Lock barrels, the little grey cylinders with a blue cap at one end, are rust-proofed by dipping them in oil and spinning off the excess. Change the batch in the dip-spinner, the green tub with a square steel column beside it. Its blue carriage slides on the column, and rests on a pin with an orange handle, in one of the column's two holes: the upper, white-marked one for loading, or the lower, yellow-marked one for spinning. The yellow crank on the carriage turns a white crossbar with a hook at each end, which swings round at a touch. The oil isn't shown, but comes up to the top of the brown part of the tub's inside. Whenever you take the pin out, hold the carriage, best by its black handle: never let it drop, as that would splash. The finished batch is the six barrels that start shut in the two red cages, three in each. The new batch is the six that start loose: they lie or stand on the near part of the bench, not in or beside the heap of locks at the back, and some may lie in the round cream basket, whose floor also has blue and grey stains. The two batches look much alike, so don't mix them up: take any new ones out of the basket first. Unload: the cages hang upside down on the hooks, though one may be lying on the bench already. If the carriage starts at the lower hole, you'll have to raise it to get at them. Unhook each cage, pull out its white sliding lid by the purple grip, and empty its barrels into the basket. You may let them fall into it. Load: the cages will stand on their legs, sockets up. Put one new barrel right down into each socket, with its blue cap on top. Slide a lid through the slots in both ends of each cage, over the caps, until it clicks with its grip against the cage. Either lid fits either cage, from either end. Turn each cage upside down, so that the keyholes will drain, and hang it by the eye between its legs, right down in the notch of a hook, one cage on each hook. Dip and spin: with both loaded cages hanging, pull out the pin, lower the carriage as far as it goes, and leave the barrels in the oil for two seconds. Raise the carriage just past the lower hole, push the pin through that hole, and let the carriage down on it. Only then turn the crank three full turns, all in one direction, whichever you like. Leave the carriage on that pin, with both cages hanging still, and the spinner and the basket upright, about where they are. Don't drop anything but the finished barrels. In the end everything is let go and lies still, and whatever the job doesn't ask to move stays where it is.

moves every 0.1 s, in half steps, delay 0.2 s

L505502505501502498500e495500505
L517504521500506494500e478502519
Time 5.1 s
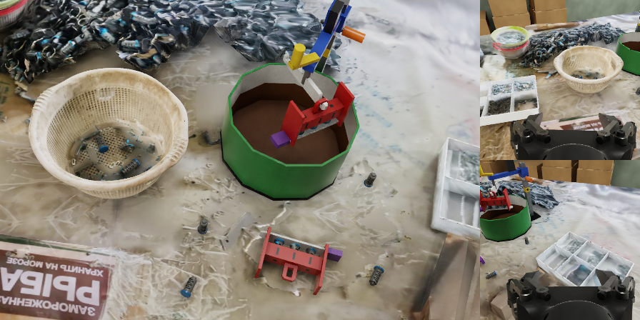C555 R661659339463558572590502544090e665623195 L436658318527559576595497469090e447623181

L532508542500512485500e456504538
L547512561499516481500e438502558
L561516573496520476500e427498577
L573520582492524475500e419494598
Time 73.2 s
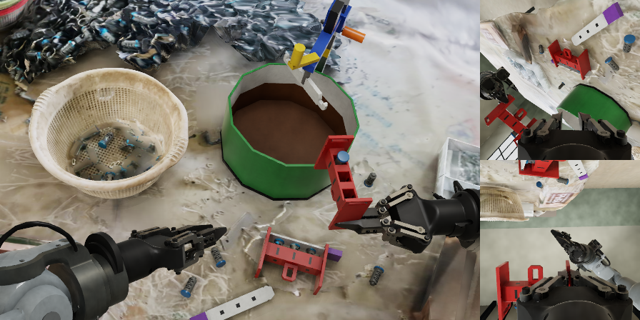C555 R558660340401500488512500401005e686617291 L522674343572542556433562540027e413600246

hold
hold
L498506501497500503500e500492506
L481524507490498512500e502476523
L463548513481498524500e504452545
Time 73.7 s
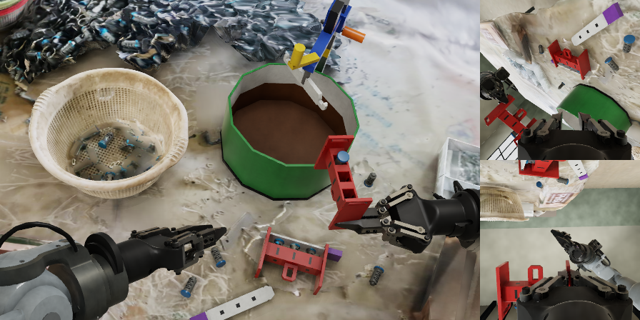C555 R558660340401500488512500401005e686617291 L522674343572542555432562540027e413599246

L445566518473496536500e510434567
L438572520471498546500e521424587
L444568514468500549500e533420605
L455560506467504551500e548424619
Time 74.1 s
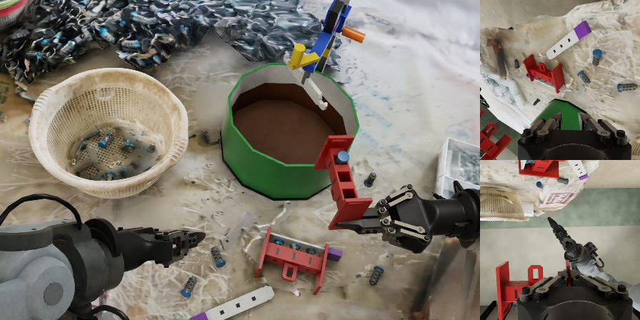C555 R558660340401500488512500401005e686617291 L513685345560564548420553529027e415590257

L472550496469510554500e562432629
L493538490469516552500e575444633
L514528479471522546500e584460629
L530518473474524541500e588476618
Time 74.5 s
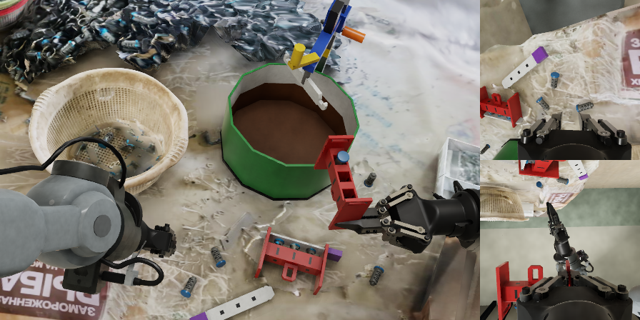C555 R558660340401500488512500401005e686617291 L505698344531591527406525522027e425575280

L540512468478524535500e586488603
L546506467482524528500e578498584
L539504471486520519500e561502563
L528502483491512510500e538504535
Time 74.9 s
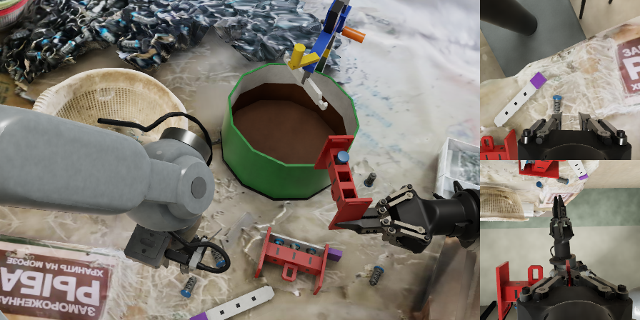C555 R558660340401500488512500401005e686617291 L510701337505600506406503535027e442569302

L510502494497504503500e515502514
L504502501
hold
hold
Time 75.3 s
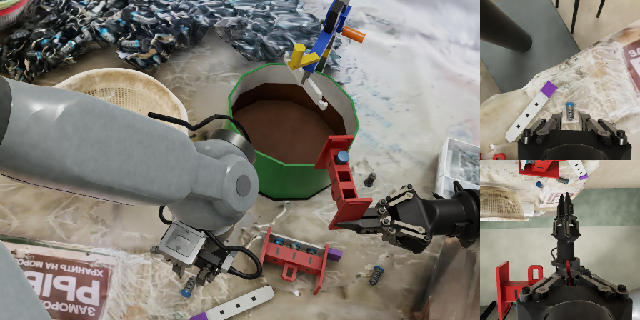C555 R558660340401500488512500401005e686617291 L514701334499600501409499542027e449570309

hold
L502512501
L500524500
L498532499
L498530499500498500500
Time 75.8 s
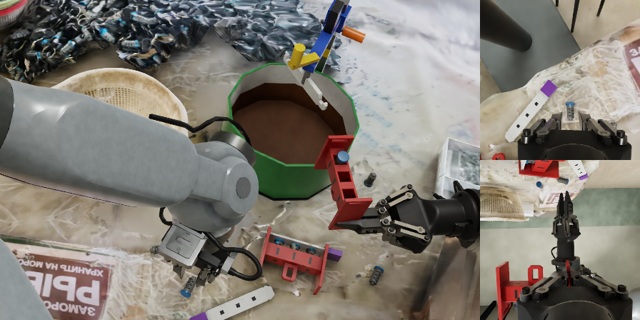C555 R558660340401500488512500401005e686617291 L514703334499600501409499542027e449570310

L500528500e515506514
L500526500501498498500e515504513
L498520499
L496516499
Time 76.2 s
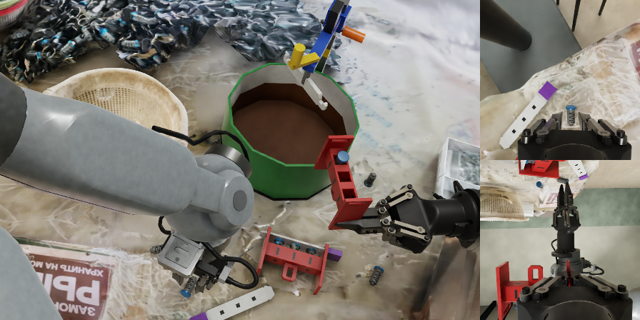C555 R558660340401500488512500401005e686617291 L514709334500600501409499541027e451573313

L500512500
L499508502500498500473
L500504500500498500473
L500502500500500500482
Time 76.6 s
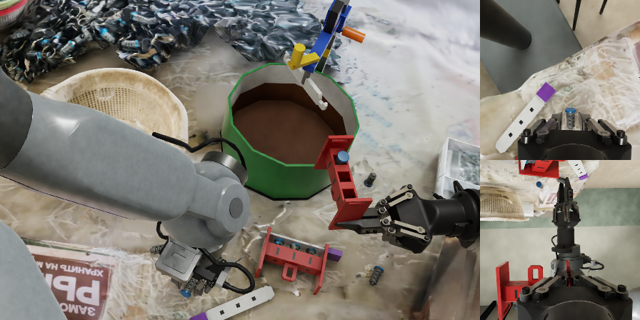C555 R558660340401500488512500401005e686617291 L514711334500600502409499541023e452574314

L500502500499500502487
L498502499499500502487
L498502499498500499487
L498490499
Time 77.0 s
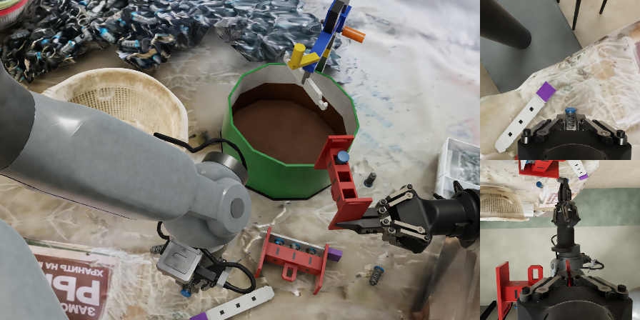C555 R558660340401500488512500401005e686617291 L514711334500600502409499541014e452574314

L498478499
L500468500
L502468501
L502468501e508466488
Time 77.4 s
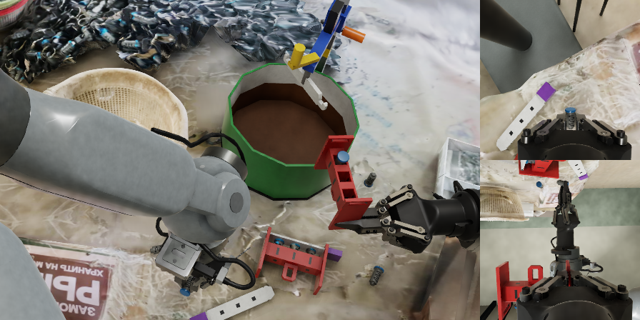C555 R558660340401500488512500401005e686617291 L514709334500600501409500540014e452572313

L501470502e510466488
L499482502
L498496499
hold
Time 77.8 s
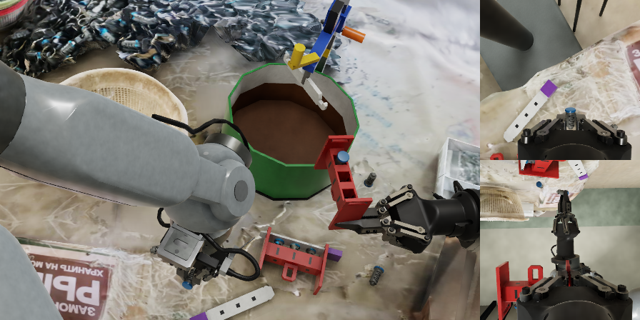C555 R558660340401500488512500401005e686617291 L514703334500600501409500540014e452567310

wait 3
L503498497501496498490e498502499
L512496495495488495490e489508495
L521492493491478487490e475518491
L532488498487466480490e463526484
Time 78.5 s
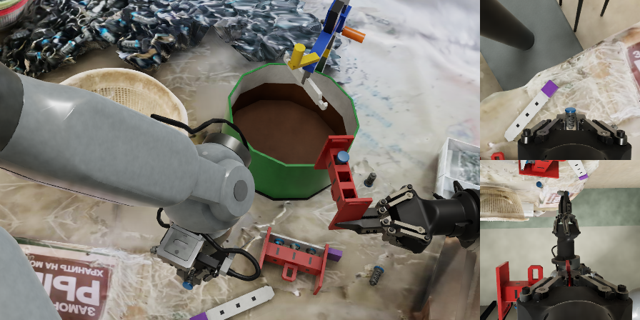C555 R558660340401500488512500401005e686617291 L515703334501600500408501538014e451567310

L538480498482456476490e454534479
L545472504479452471490e449540473
L549462510476448468490e445544468
L548452515474444466490e444546462
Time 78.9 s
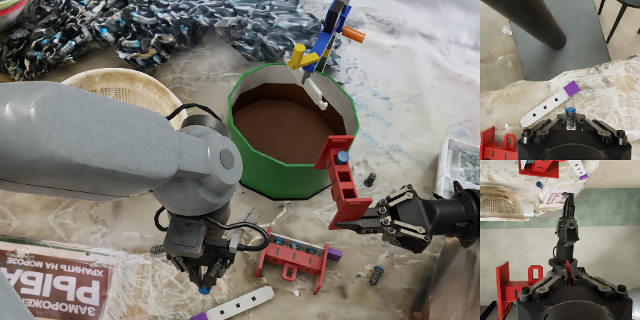C555 R558660340401500488512500401005e686617291 L521700331517598490402518512014e444573306

L545442525473444463490e446546456
L539434532473446461490e449546453
L531430540475448464490e453542454
L519430543475454464490e461540454
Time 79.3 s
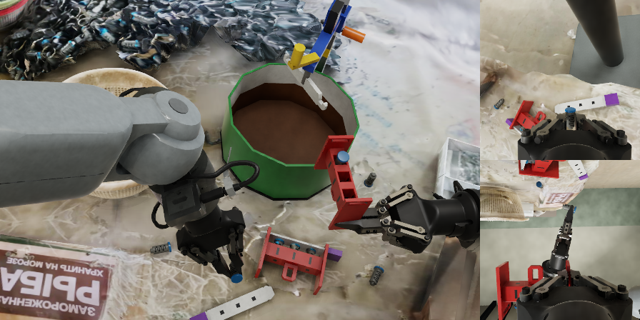C555 R558660340401500488512500401005e686617291 L531689333547587483414540469014e433581298

L511434543478460467490e466534457
L501442540482466474490e473528463
L500454531487476480490e481520472
L498472522493486488490e490512485
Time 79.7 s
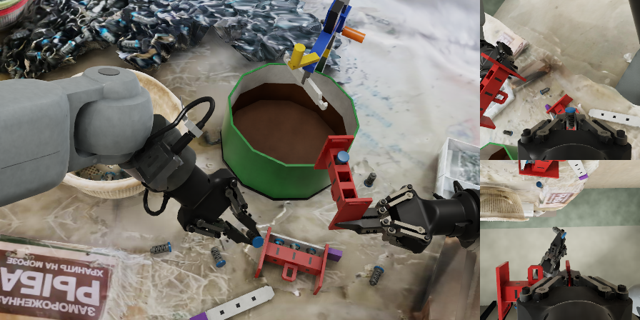C555 R558660340401500488512500401005e686617291 L536675340571570488440550437014e425589289

L497490510497494495490e495506495
L499498504
hold
hold
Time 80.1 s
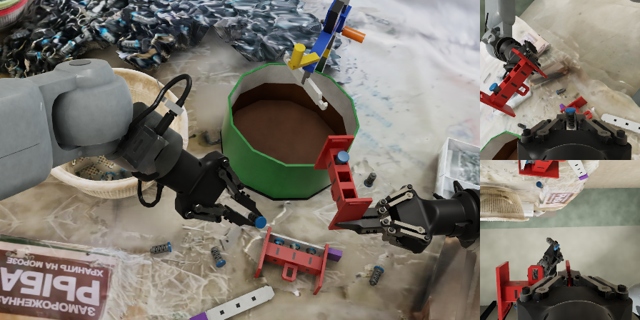C555 R558660340401500488512500401005e686617291 L536670343577564491450551430014e423591286

hold
L506494502497498497490e500502500
L523482500491492489490e499512502
L544468500481484478490e498522501
L558452500469476469490e496534501
L562442503463472463490e494542498
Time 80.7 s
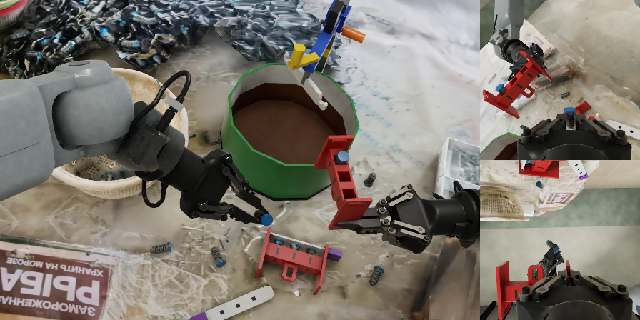C555 R558660340401500488512500401005e686617291 L539668343581558492456550425014e423593286

L557436512457470459490e495546496
L547434519455470460490e495546495
L534438526454470462490e496544493
L522446527456474465490e494540490
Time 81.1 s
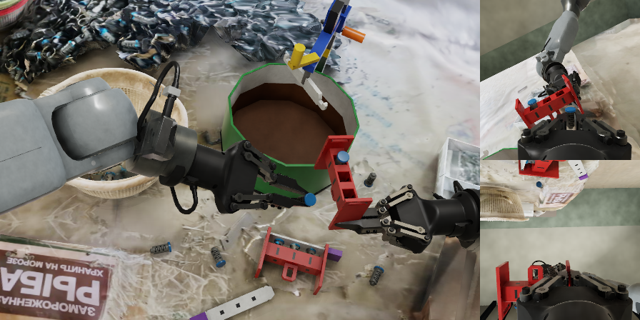C555 R558660340401500488512500401005e686617291 L551655345595532498486533407014e422601286

L512460524461478470490e496536491
L506470522470484479490e496528491
L503482511482490489490e498516493
L501492502493496496490e499506498
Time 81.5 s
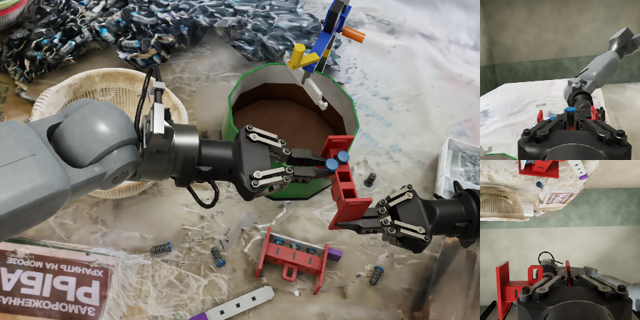C555 R558660340401500488512500401005e686617291 L556644351599510509509504400014e421608284

hold
hold
hold
hold
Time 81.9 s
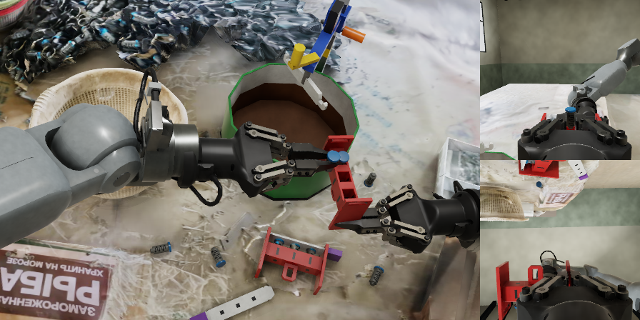C555 R558660340401500488512500401005e686617291 L556643352599508512512499401014e421610284

L510502501
L518506501501500502490
L522508502
L520506502501502502490
L518506501501500504490e509482521
L513506504e507480519
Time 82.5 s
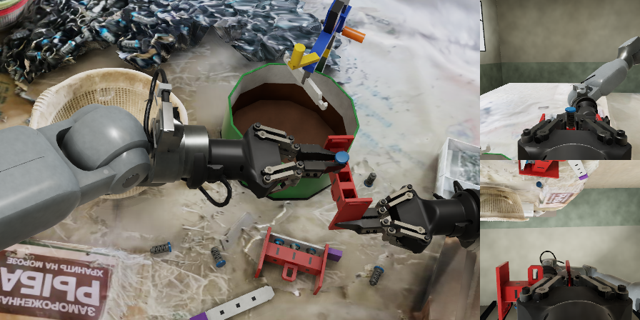C555 R558660340401500488512500401005e686617291 L559643352599509512512499401014e422610286

L514504502
L512504501
L508506502
L503508503
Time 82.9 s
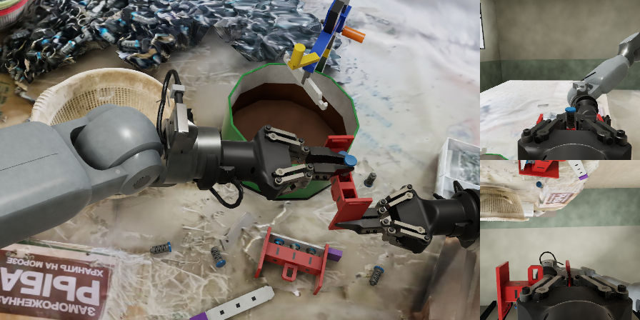C555 R558660340401500488512500401005e686617291 L562645352599510512512500401014e423608289

L501508502
L501508502
L499510502e504490507
L499512502e504490507
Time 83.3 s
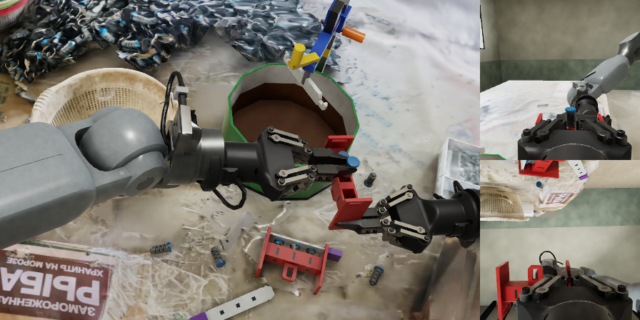C555 R558660340401500488512500401005e686617291 L563645352599510512512500401014e424608290

L499510504
L499510504
L499512502
L499512502
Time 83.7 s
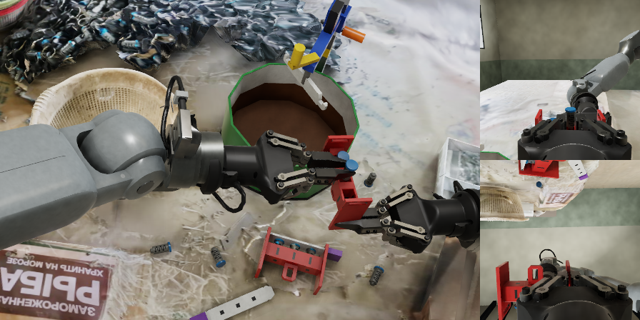C555 R558660340401500488512500401005e686617291 L563647352599510512512500401014e424607291

L499512502
L499512502
L499512502
L499508502
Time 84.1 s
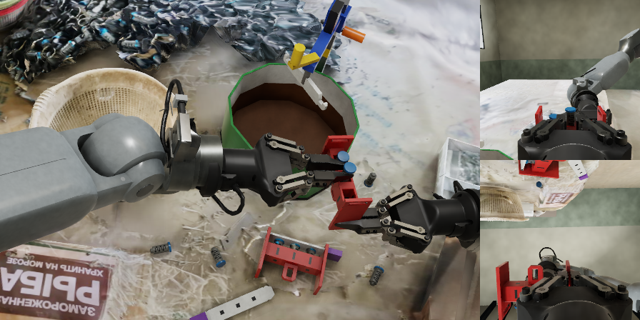C555 R558660340401500488512500401005e686617291 L563649352599510512512500401014e425608291

L499504502e503490505
Le503490505
hold
hold
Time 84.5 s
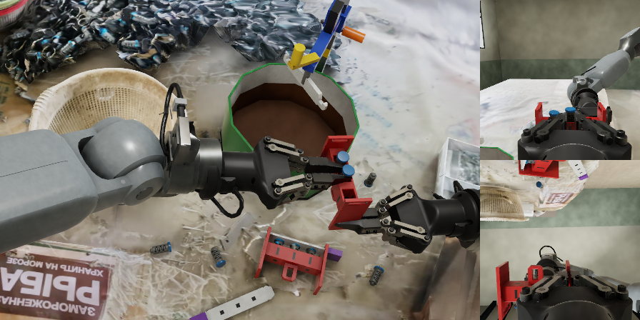C555 R558660340401500488512500401005e686617291 L563650352599510512512499401014e425607292

hold
L499500502499500502514
L499500502499500502508
L500500500500500500506
hold
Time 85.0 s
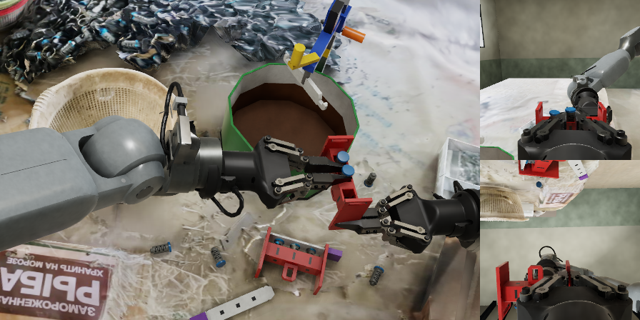C555 R558660340401500488512500401005e686617291 L563650352599511512512500401018e425607292

hold
hold
L494500498
L486498498
L484496500
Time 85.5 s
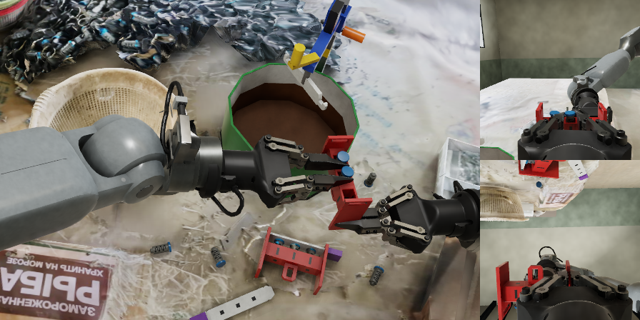C555 R558660340401500488512500401005e686617291 L563650352599511512512500401022e425607292

L485494500
L488494499
L488496499
L488486497500500500506
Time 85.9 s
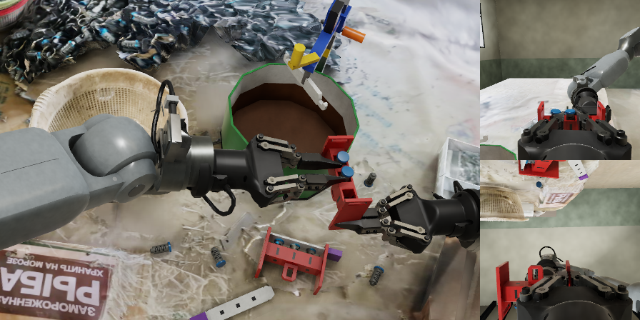C555 R558660340401500488512500401005e686617291 L560650352599511512512500401022e424606290

L487476496500500500506
L487470496502502501505
L490476499
L496486501
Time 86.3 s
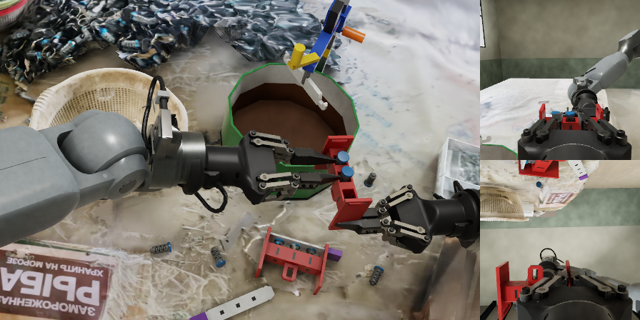C555 R558660340401500488512500401005e686617291 L557647352599511512512499401027e422605287

L500496500
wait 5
L499500496505504505500e500492500
L497508489519514522500e504470507
L489520489536524541500e510446515
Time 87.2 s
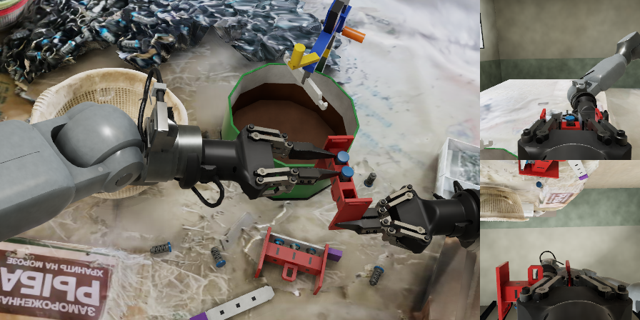C555 R558660340401500488512500401005e686617291 L557645352599512511511501401028e422603287

L471526500544528550500e514430516
L458524515539522548500e514432510
L464516519526512534500e511452505
L482504512510504515500e504480501
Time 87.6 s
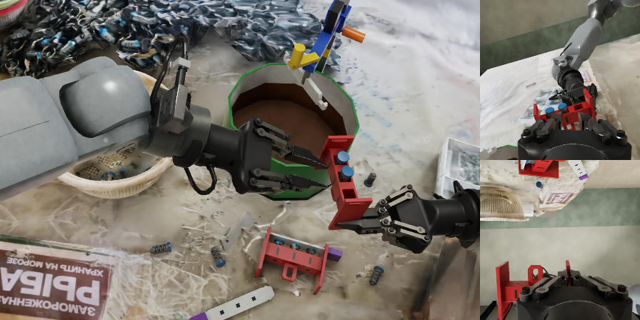C555 R558660340401500488512500401005e686617291 L553650350593538501490525404028e424595289

L495504503
hold
hold
hold
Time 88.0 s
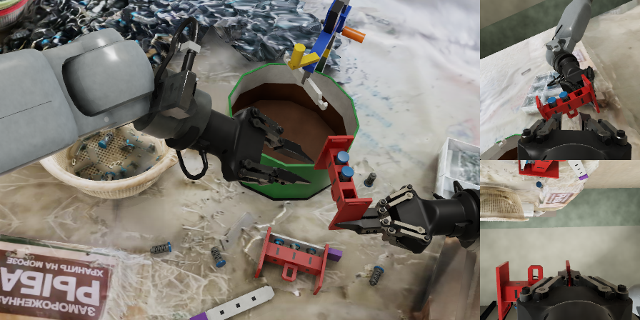C555 R558660340401500488512500401005e686617291 L549651352588548501484531406028e425589289

hold
L501514496501504504500e504498507
L503548480503514518500e516490525
L504590464507524535500e533478546
L494622453511534551500e551466564
L477636450516542561500e569458573
